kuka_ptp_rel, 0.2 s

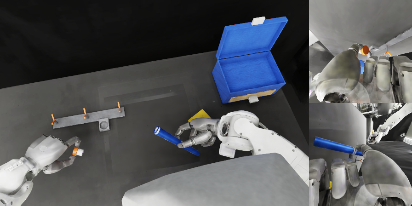R joints 28 -44 47 93 -63 25 -25, 353 -67 93, -34 85 -40, -68 8 73, 20, tips -40 -81 196, -37 -107 195, -19 -77 100, 0 -79 94, 19 -84 81. L joints 67 -67 -12 83 -113 -28 17, 400 291 82, 13 -29 -95, 89 -39 24, 27, tips -43 81 195, -42 116 197, -17 76 101, 2 78 95, 22 81 85. Camera 191 52 875, 38 -8 -92, -20 -98 0

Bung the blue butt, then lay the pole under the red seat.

R: PTP_REL {A1 7.56, A2 6.33, A3 -8.01, A4 -3.61, A5 6.88, A6 -1.34, A7 -11.62}
R: GRIP(0.0)
L: PTP_REL {A1 0.04, A2 2.06, A3 0.62, A4 2.73, A5 -4.90, A6 -6.17, A7 -1.52}
L: GRIP(0.0)
